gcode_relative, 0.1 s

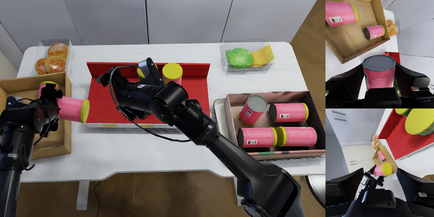R 341 139 299, 46 67 -58, -38 -44 -81, 89. L 347 320 211, 61 11 -79, 79 -18 59, 68. Camera -7 1 846, 48 1 -88, 1 -100 0

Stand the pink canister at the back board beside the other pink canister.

T1 G91 G1 X-5.7 Y7.6 Z2.0 A1.7 B1.7 C-1.3 S90.2
T2 G91 G1 X-1.7 Y-4.3 Z2.3 A-2.2 B-1.1 C2.1 S62.4
